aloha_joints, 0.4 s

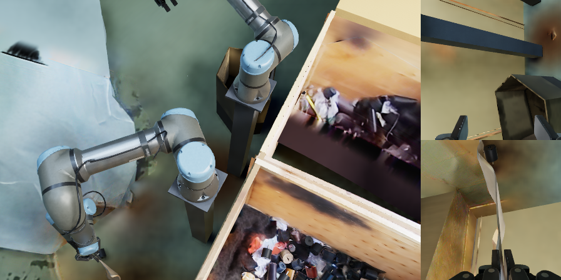R joints -222 -181 -82 -26 128 58, -319 -629 475, 60 -21 -77, 29 96 -3, 8. L joints 75 -156 -46 -122 90 -99, -543 503 892, 77 -23 -59, -61 0 -79, 72. Camera 238 -588 2197, -20 38 -90, 89 46 0
[1.315, -2.719, -0.805, -2.137, 1.577, -1.729, 0.82, -3.870, -3.151, -1.424, -0.446, 2.226, 1.020, 0.09]

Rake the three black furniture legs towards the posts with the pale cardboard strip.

[1.315, -2.719, -0.805, -2.137, 1.577, -1.729, 0.83, -3.893, -3.131, -1.474, -0.440, 2.204, 0.998, 0.00]
